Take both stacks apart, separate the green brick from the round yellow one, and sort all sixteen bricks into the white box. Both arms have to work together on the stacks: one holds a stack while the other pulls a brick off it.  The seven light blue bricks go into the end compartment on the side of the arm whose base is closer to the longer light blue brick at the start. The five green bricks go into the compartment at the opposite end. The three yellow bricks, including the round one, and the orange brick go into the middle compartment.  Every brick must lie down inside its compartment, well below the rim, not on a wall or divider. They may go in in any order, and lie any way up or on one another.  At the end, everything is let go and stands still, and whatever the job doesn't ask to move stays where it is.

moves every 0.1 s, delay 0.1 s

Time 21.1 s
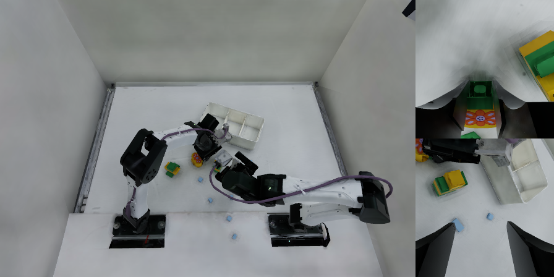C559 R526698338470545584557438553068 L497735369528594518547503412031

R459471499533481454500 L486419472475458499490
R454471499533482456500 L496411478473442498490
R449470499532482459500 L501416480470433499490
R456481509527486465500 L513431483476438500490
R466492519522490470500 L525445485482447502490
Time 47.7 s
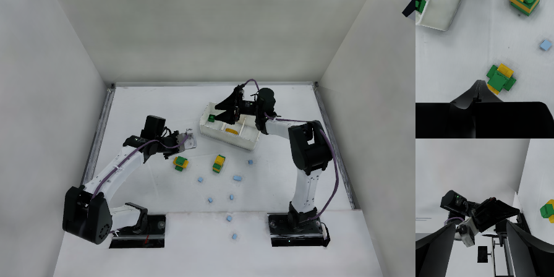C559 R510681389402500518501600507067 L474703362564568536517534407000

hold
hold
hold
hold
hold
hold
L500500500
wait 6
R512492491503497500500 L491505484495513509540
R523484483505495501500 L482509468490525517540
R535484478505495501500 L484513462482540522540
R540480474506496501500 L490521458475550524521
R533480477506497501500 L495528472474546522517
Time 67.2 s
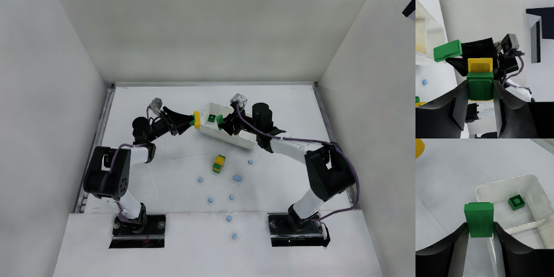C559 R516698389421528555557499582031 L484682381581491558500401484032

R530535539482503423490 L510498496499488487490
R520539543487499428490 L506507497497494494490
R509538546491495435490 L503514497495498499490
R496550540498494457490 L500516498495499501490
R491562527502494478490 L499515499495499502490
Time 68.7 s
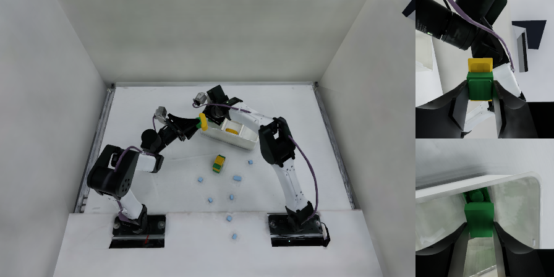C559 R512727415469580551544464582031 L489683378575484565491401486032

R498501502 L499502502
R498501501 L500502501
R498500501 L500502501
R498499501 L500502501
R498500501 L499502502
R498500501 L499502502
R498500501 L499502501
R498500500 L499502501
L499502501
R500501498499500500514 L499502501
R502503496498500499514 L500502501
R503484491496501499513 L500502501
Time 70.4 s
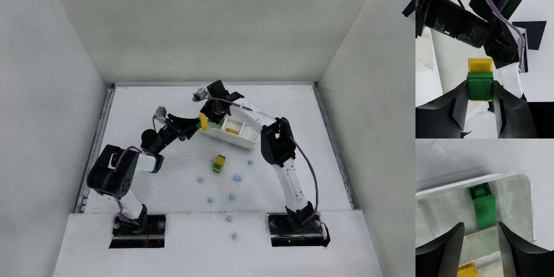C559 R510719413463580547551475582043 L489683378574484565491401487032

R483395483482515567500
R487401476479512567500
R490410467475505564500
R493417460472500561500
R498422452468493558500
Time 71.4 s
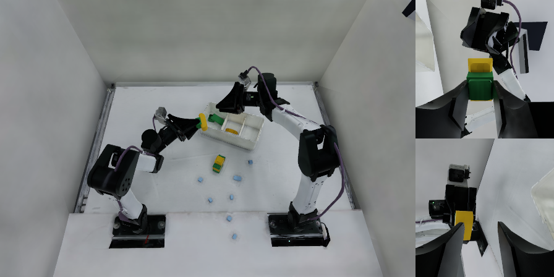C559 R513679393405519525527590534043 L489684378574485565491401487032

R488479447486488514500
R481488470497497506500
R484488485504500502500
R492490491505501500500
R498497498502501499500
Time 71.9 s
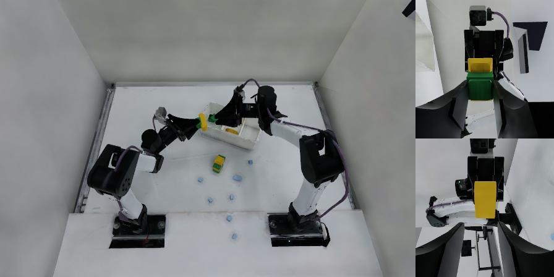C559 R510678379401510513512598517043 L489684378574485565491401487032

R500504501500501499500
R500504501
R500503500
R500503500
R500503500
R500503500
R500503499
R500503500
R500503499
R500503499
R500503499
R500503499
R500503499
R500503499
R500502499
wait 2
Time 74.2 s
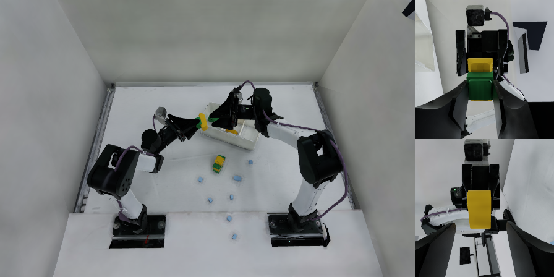C559 R505680379402512518515597516067 L489683378574485565491401487032

R479485501504500503500
R488483502504500504500
R493482503504500504500
R497490502502500503500
R499498500500500502500
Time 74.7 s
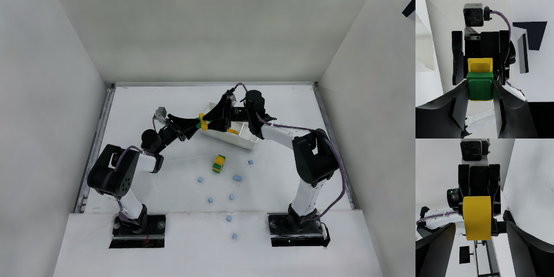C559 R499681378402512517515597516067 L489683378574485565491401487032

R499498500
R499498500
R499496500
R499495500
R499495500
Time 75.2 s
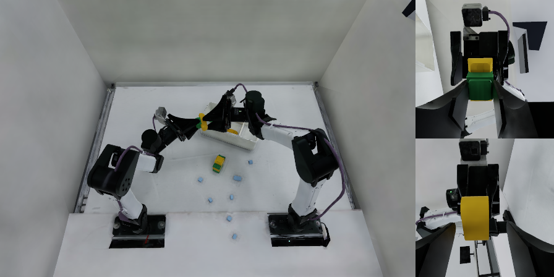C559 R499682378402512517515598516067 L489683378574485565491401487032

R499495500
R499495500
R499494500
R499495500
R499496500
R499496500
R499496500
R499496500
R499496500
R499497500
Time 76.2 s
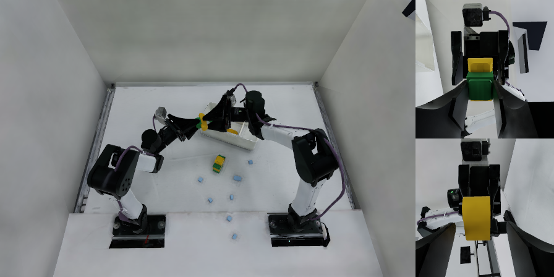C559 R499681378402511517514598516067 L489683378574485565491401487032

R499497500
hold
hold
hold
R499499500501500500460
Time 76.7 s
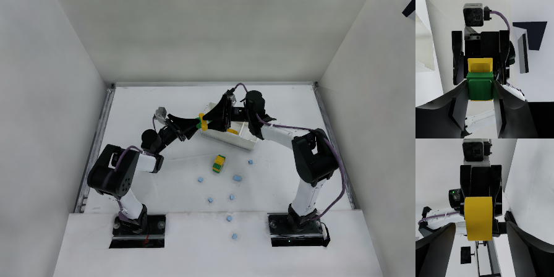C559 R499681378402511518514598516067 L489683378574485565491401487032

R499499499501500500460
R499499500501500500460
R499500500500500500469
R499499500500500500470
R500499500500500500471
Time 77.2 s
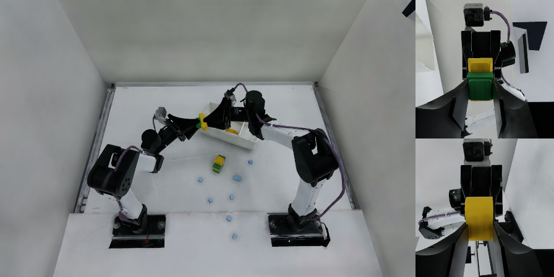C559 R499681378402511517514598516029 L489683378574485565491401487032

R499500500501500500471
R499500500
R500500500
hold
R499500499
R500500498500499499490
R509497495502497499490
R518493491503494499490
R527491493503495499490
R533489491503494499490
R538488496503496499490 L498499502
R542487501503499500490 L495499505
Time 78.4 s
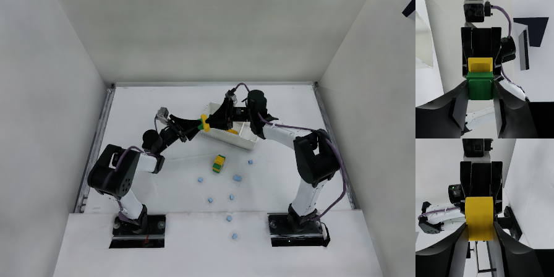C559 R503680377402511514514598517030 L491684377576485563491401487032

R530487500503499500490 L496499504
R515490495503498500490 L498499502
R500496495500499500490 L499499502
R492500498499500500490 L499499502
R493500498 L499499502
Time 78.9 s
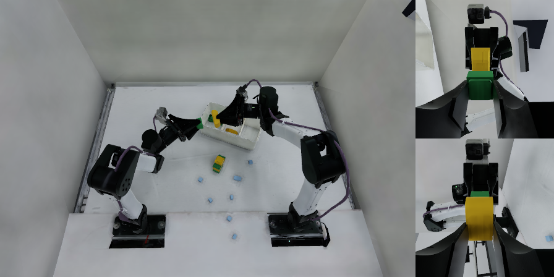C559 R511679380402511518514597517030 L490684378575485564491401487032

R495500499 L499499502
L499499502
L499499502
hold
hold
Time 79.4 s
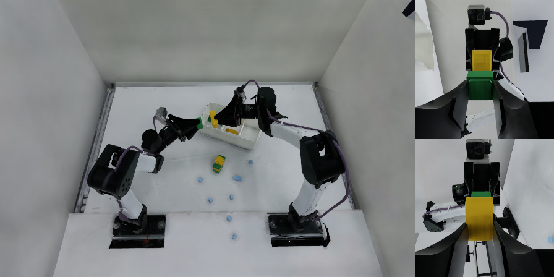C559 R510679380402511517514597517030 L490683378575485565491401487032

R515497489501498500490 L500518521490491509490
R530493478503495500490 L500536542480482517490
R540493457503495500490 L500554550469474532490
R544486440504496501490 L500564547463470543490
R531486426502499501490 L501568532461473555490
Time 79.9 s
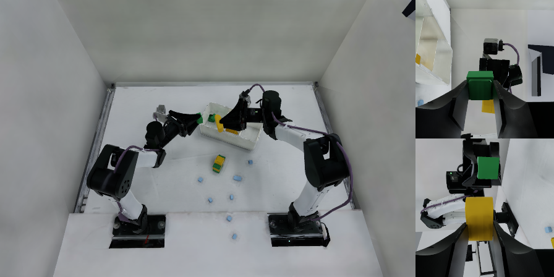C559 R517681375402513518515598514030 L489690389564505577505400502032

R517490423499500500490 L496572522459476564490
R508495437 L493563517462481569490
R504498453498500500490 L490553514464485573490
R501499474 L490548512467491575490
R501502487497500500490 L489542509469496575490
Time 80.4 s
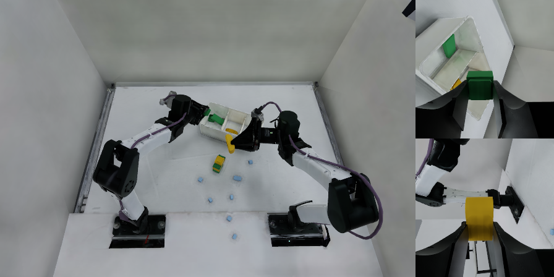C559 R524678350402511518514597518030 L495696404528555579550422537032

R499502498498500500490 L492540511475499569490
R499504503500499500490 L495539512479502562490
R499504503 L500547510486503548490
R499503502 L506550510492503534490
L506552504497502519490
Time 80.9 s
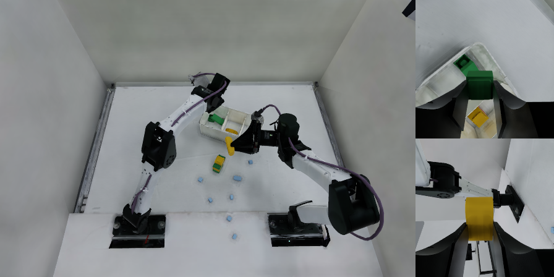C559 R524679350402512518514598515030 L504705418486572568583471547032

R500497498 L511548505501502507490
R500497498 L507540499501500501490
R500497498 L506534497500498498490
R500498498 L505520496
R500498498 L505511497
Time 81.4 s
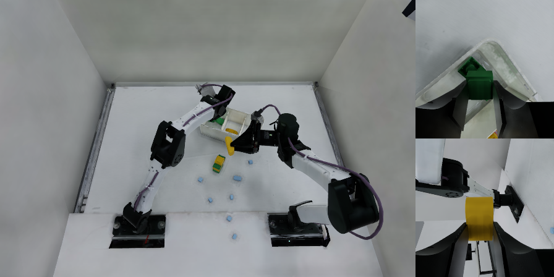C559 R524680350402511518514598515030 L505722419480573566586480547032

R500498498 L504508496
R500498498 L503508495
R500498498 L503509494
R500498498 L502509493
R500498498 L502509493
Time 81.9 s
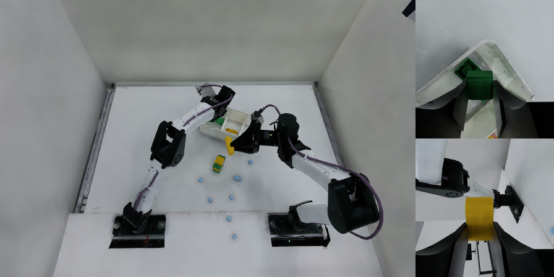C559 R524679350402511518514598515030 L506722420481572567585478548032

R500498498 L502509493
R500498498 L502509493
R500498498 L502509493
R500498498 L502508493
R500498498 L502507494
R500498499 L502507494
L502507494
L502507494
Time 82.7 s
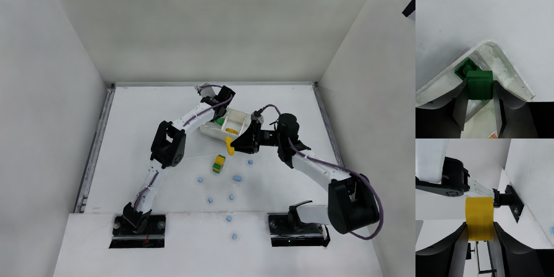C559 R524679350402511518514598516030 L506722420481572567585478548032

L502507494
L502507494
L501507495
L499506496
L497505498
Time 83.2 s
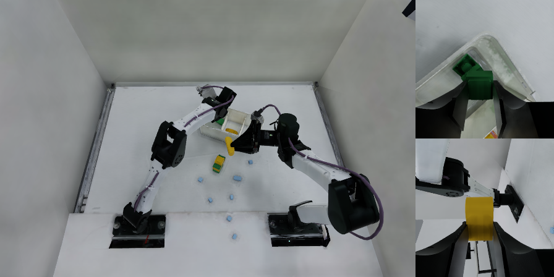C559 R524679350402511518514598516030 L507723419481572567585478548032

L496503499
L496503499
L496503499
L496503499
L496503499
L496503499
L497502499
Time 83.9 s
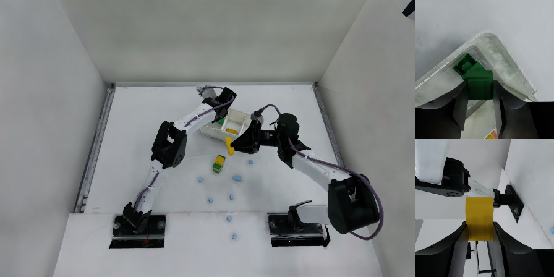C559 R524679350402511518514598516030 L507724418481572566585478548032

L497501499
L498501499
L498501499
L498501500
L497500500
L497501500
L498501499
L498501499
L498501499
L497501500
L496502497498500502514
L495503495497500503513
R500503500501501499490 L491487490496500504513
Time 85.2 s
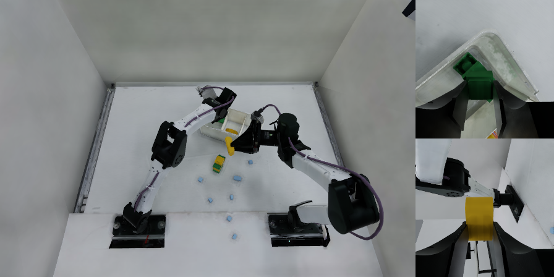C559 R524679350402511518514598516030 L507724418481573566585479548037

R500506501502501497490 L488469487495500505500
R507516518509506490490 L490443490499500502500
R514525536516511482490 L494417495505500497500
R523538555525513468490 L483418490509500494500
R531554566529515455490 L470422480512500492500
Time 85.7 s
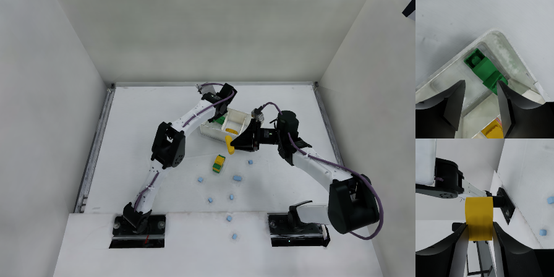C559 R524680354404516521521594527029 L504717415478575562586484549044

R531559562531509445490 L456435461511501493500
R530559552530502438490 L451445454511502492500
R530551545528494436490 L453462453509502494500
R531544541526489435490 L458479453506503495500
R533541539522484435490 L468487465505502497500
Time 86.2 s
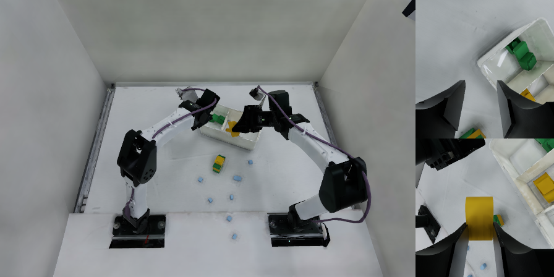C559 R529689376425552541566550557029 L486704394479574564586482549044

R535539538518481435490 L473490474504501499500
R533537538514476436490 L491486489505500497500
R531536537511473436490 L503485496506500495500
R524537542509472440490 L508490502505500495500
R518537547509472445490 L508498504503500497500
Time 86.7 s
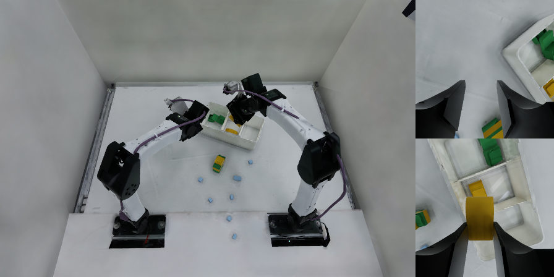C559 R532697393460581543558486580030 L478705383478574564586484548044

R506545551510479461490 L507496505503500497500
R497552554511487475490 L506495506503500497500
R499561532506495487490 L506494505503500497500
R500562517503500494490 L506494505503500498500
R503553502500504498490 L506494505503500498500
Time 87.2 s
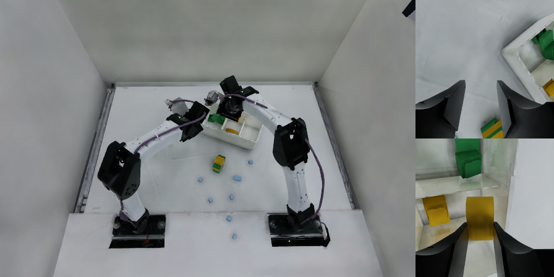C559 R530715409481588543528463588030 L478706383479574564586483549044

R505548494496506499490 L506494505503500498500
R505544491494506498490 L505494505503500498500
R505541489493505498490 L505493505503500498500
R505539488492505498490 L504493505503500498500
R506539487492504498490 L504493505503500498500
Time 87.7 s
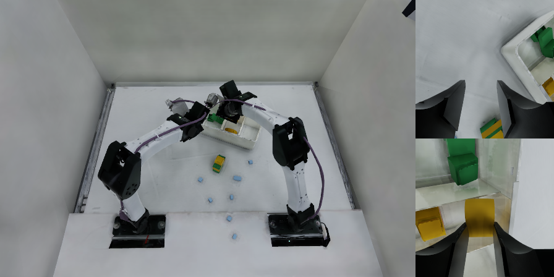C559 R530719411481586548530459586030 L478706383479574564586483549044

R506538487491504497490 L504493505503500498500
R506538487491504497490 L504493504503500498500
R506537486491504497490 L504493504503500498500
R506537486491504497490 L503493504502500498500
R506538486491503497490 L503493504502500498500
R506537486491503497490 L503494504
R506537486491503497490 L503493504
R506537486491503497490 L503493504
R506537486491503497490 L503493504
R506537486491503497490 L503494504
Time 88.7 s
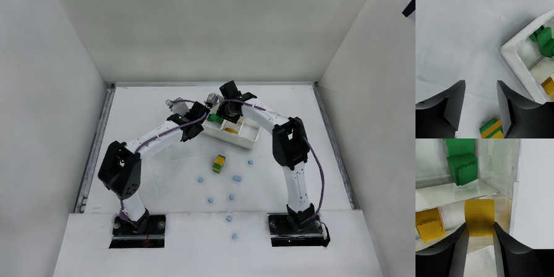C559 R530719411481585549531458585029 L479706383479574564586482549044

R506536486491503497490 L503493504
R506536486491503497490 L503494504
R506535486491503497490 L503494504
R506535486491502497490 L503494504
R505535486491502497490 L503493504
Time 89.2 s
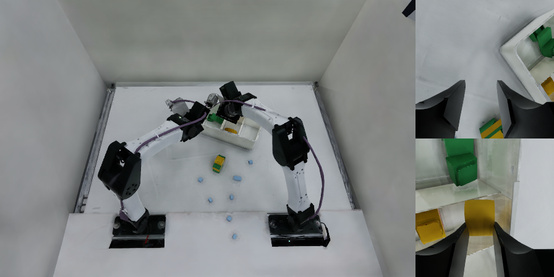C559 R530720411481585549532458585029 L479706383479574564586482549044

R505535486491502497490 L503494504
R505534486491502497490 L503494504
R505534486491502497490 L503494504
R505534486491502497490 L503494504
R506534486491502497490 L503494504
R505534486491502497490 L503494503
R505534486491502497490 L503494503
R505534486491502497490 L502496502
R505534486491502497490 L501497501
R505534486491502497490 L501497501
R505534486491502497490 L501498501
R505534486491502497490 L501498500
R505534486491502497490 L501498500
R505534486491502497490 L501498500
R505534486491502497490 L501498501
R505534486491502497490 L501498500
R505534486491502497490 L501498500
R505534486491502497490 L501498500
R505534486491502497490 L501498500
R500500500500500500490 L500500500
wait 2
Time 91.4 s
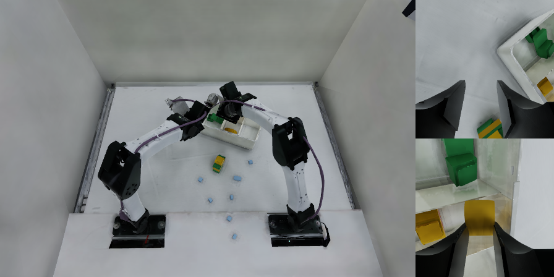C559 R530720411481585549532458585029 L479705384480573565585480548044

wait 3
L500501498
R500500500 L499501498
L499501498
L499501498
L499501498
L499501498
L499501498
L500501498
L499501498
L499501498
L499501498
L499501498
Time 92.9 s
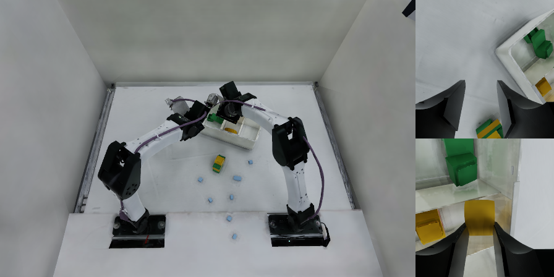C559 R530720411481585549532458585030 L480705385480573566585480548044

L499501498
L499501498
L499501498
L499501498
L499501498
L499501499
L500500500
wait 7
R504482492498500499490
R509465485496500498490
R510452487497501498490
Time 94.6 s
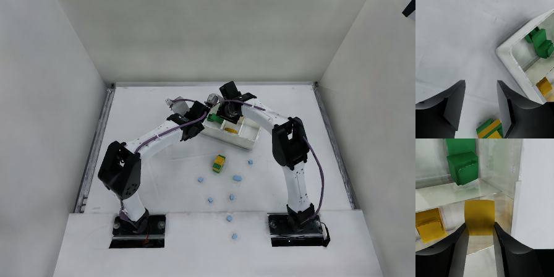C559 R531719410482586547531460586030 L479705384480573565585480548044

R510443493499503500490
R511459504505505502490
R513479512508507505490
R513520511505506503490
R510544512504505502490
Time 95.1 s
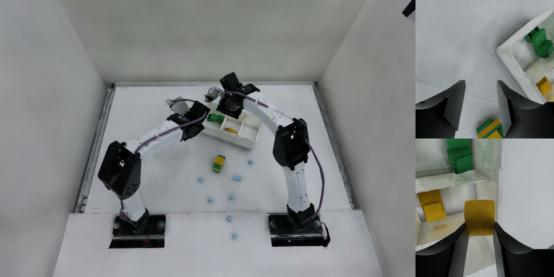C559 R531710409482587546532461587030 L480705384480573565585480548044

R502543508504503502490
R493537504504500501490
R494529502503500501490
R498524501503501500490
R500514501
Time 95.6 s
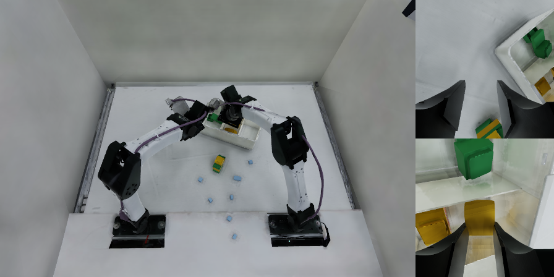C559 R533727408483589543532463587030 L480705385481573566585479548044

R501508502503502500490
R501502504503502500490
R501500504503502500490
R502500504503502500490
R501499504503502500490
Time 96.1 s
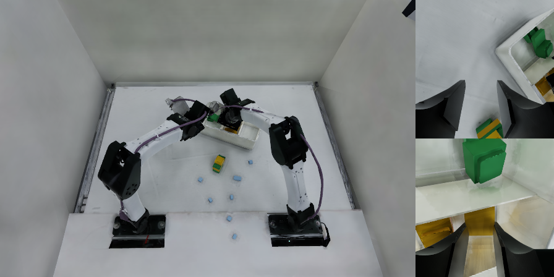C559 R533730407484589543532464588030 L480705385480573565585480548044

R501499504503502500490
R501499504503502500490
R501499504503502501490
R501499504503502500490
R502499503503502500490
R502499502
R502499502
R502500502
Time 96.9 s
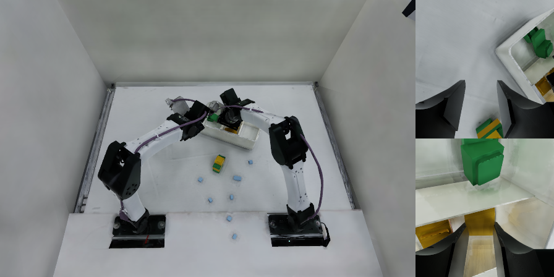C559 R532730408483588543532463587030 L480705385480573565585480548044

R502500502
R503500501
R502500502
R502500501
R502500501
R502500501
R502500501
R504501499500502499515 L500500500500500500514
R505501496499501499515 L500500500500500500514
R506482493498501499514 L500501498499501501511
R507464489497500499500 L499503496498502501500
R499442490497498509500 L508503483491513505500
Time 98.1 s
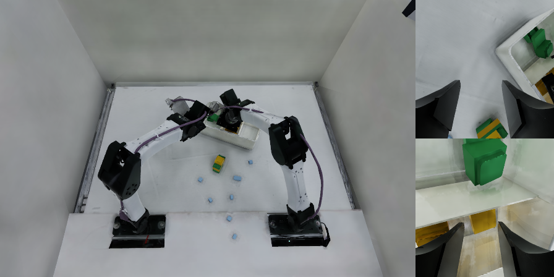C559 R533730407484589542532464588044 L480705384480573565585480548058

R488421496499496521500 L518502469484524508500
R486401498505493545500 L529502456478538512500
R489391497509490565500 L537504448475549514500
R513397487512487570500 L539509446474556515500
R526403482516484569500 L537512445473559515500
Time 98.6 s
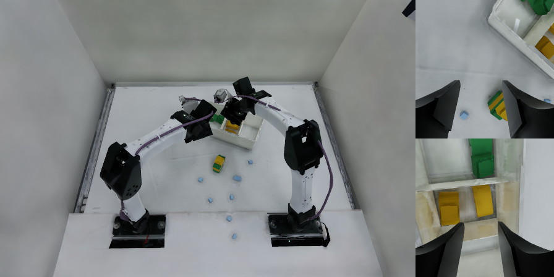C559 R533709404452578540539478589044 L489702376495582557598492520058

R534423474518483558500 L538511449476557513500
R539439467518482548500 L540509452479555510500
R537456472514488532500 L542511459485546506500
R535467478511494520500 L543512466489537503500
R520476488507497509500 L531522479494519501500
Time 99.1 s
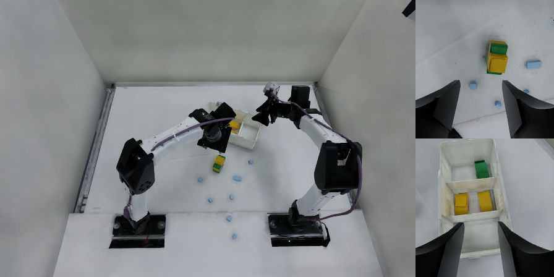C559 R554694397417533545546494589044 L507704362513593534591502460058

R509485492504499504500 L520530491498504499500
R500497498500500500500 L505525500501497500500
R497508501498501497500 L497519506503495502500
R498507501498501497500 L497511508503496502500
R498506501498501498500 L498508507503497502500
